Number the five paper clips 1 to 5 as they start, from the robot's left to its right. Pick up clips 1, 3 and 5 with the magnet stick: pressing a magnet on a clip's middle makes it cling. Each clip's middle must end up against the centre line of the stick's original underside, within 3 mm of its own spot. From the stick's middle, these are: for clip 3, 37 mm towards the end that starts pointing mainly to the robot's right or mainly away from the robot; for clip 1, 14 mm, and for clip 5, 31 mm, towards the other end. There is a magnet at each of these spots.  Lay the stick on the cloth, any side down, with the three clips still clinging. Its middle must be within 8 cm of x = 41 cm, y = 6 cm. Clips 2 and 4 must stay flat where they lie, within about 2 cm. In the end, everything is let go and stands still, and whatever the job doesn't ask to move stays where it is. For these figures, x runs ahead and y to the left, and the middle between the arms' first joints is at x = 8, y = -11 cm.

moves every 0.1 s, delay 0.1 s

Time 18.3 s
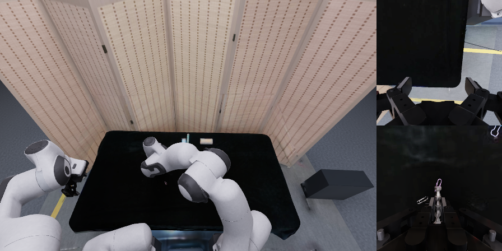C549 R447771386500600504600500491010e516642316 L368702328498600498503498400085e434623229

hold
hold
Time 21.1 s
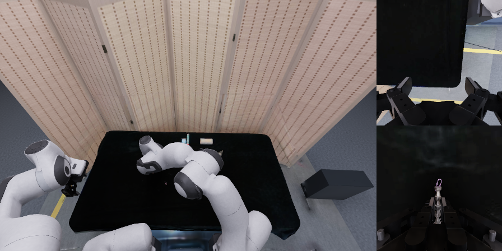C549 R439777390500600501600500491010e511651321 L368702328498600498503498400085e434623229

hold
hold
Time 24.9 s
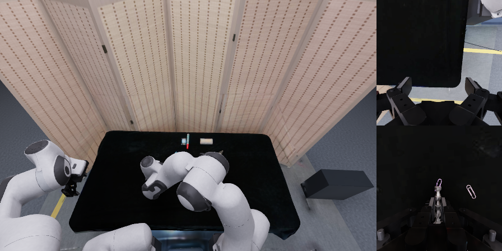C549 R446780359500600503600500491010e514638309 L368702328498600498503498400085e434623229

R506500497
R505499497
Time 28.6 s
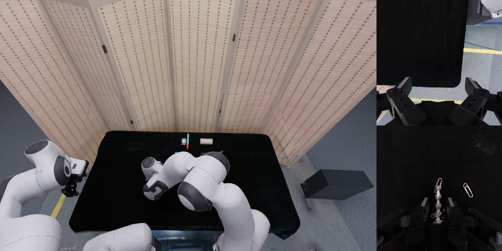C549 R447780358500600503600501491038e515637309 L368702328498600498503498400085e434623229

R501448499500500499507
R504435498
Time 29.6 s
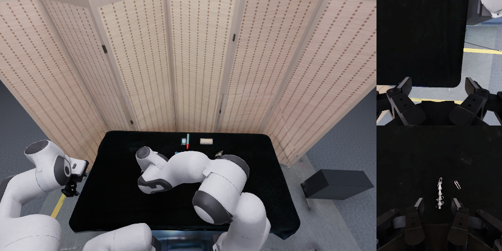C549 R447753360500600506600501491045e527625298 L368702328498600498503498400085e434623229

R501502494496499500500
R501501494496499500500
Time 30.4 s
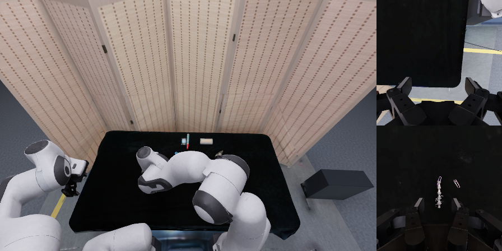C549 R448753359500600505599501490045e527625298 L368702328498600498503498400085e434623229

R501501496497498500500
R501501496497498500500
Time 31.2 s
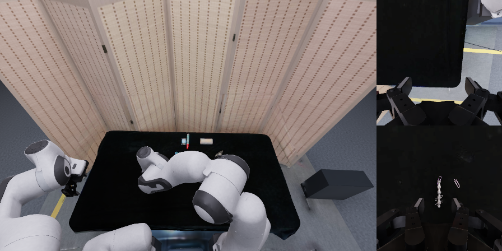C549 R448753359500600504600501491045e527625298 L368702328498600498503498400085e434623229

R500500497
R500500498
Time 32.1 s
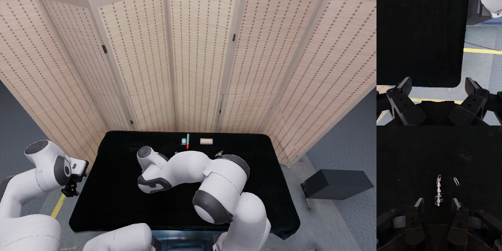C549 R448754358500600503600501491045e527625298 L368702328498600498503498400085e434623229

hold
hold
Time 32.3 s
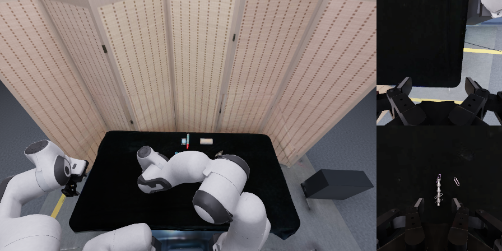C549 R448754358500600503600501492045e527625298 L368702328498600498503498400085e434623229

hold
hold
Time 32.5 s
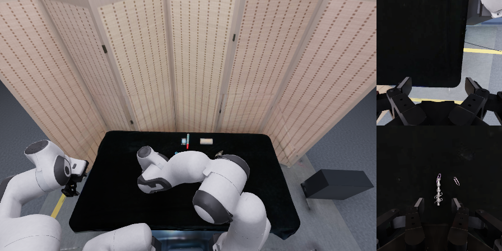C549 R448754358500600502600500492045e527625298 L368702328498600498503498400085e434623229

hold
hold
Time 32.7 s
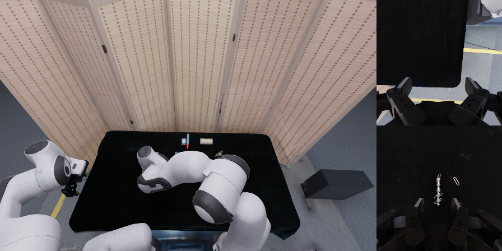C549 R448754358500600502600500492045e527625298 L368702328498600498503498400085e434623229

done
